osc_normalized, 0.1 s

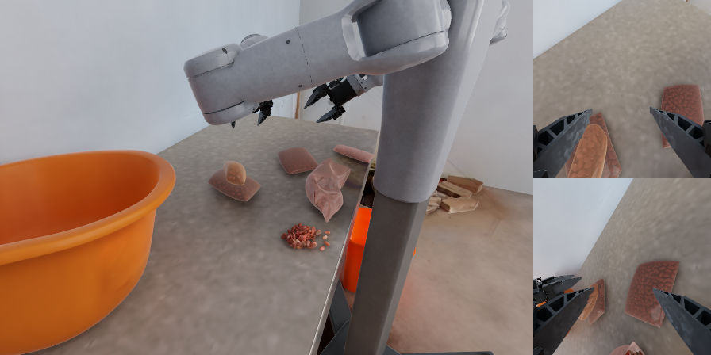R 393 -174 178, 61 48 -63, -17 -70 -70, 82. L 489 55 168, 45 -21 -87, -43 -90 -1, 83. Camera -205 701 486, 60 -64 -47, -73 -68 0

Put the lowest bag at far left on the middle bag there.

[-0.023, -0.002, -0.044, 0.029, 0.022, -0.013, -0.99, 0.001, -0.025, -0.033, 0.006, 0.007, -0.016, -1.00]
